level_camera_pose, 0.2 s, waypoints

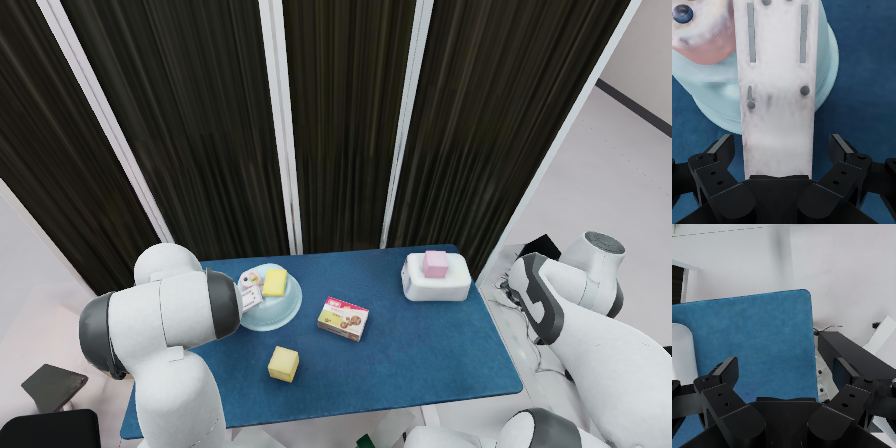R 521 816 429, 0 100 0, 0 0 -100, 85. L -349 1025 576, 40 87 30, 36 15 -92, 85. Camera 1106, 1 72 69, 100 -2 0
R630704357500600500500500400085 L413756394540587530536515408085

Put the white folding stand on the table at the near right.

L412757395539587530536515408085
